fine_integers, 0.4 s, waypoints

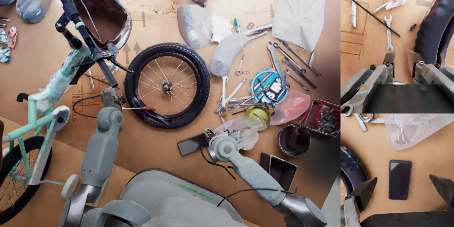R 266 1 130, 1 1 -100, -65 -76 -2, 94. L 295 503 93, 34 25 -91, 62 -79 1, 21. Camera 265 207 1304, 4 2 -100, 38 -92 0
26614,133,12957,-29370,10786,-174,9434,29505,50294,9332,-27820,-9609,-6215,2080

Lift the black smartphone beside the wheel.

25185,2176,9831,-28892,12651,-432,9364,29565,50895,8586,-27776,-9849,-5910,1964
